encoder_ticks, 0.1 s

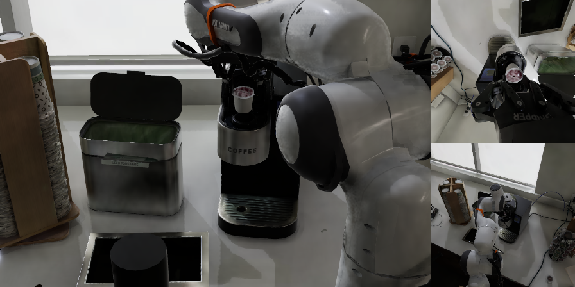R joints -4 4 11 -93 -9 113 26, 652 48 375, 27 -10 -96, 29 96 -2, 50. Camera -452 274 902, 85 -13 -51, -15 -99 0
2007,2089,2173,986,1943,3332,2349,50

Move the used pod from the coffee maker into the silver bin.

2043,2103,2190,999,1917,3391,2377,40
